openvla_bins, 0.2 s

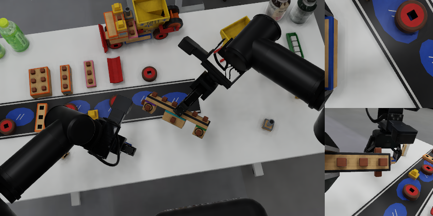R 53 2 995, -62 65 43, 30 -30 90, 31. L -144 115 1101, 5 19 98, 92 38 -12, 95. Camera 1113, 0 -31 -95

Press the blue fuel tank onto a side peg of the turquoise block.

129 128 127 129 128 129 0 145 120 114 141 135 128 129
